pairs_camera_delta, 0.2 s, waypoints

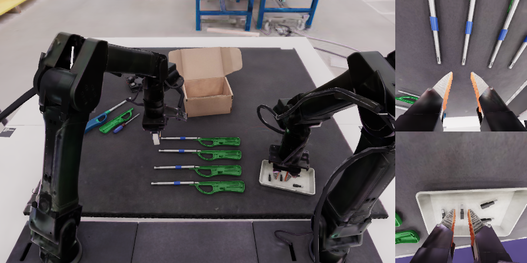R 246 129 743, 1 73 68, 96 18 -20, 23. L -127 14 801, -3 78 63, 5 63 -77, 34. Camera 623, -1 -73 -69

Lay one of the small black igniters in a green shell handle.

R: position x=+0 y=+2 z=-1 rotation rx=-0.5 ry=-0.4 rz=+0.0 grip=-1 | L: position x=-59 y=-4 z=-33 rotation rx=+3.7 ry=+0.2 rz=-1.9 grip=+1
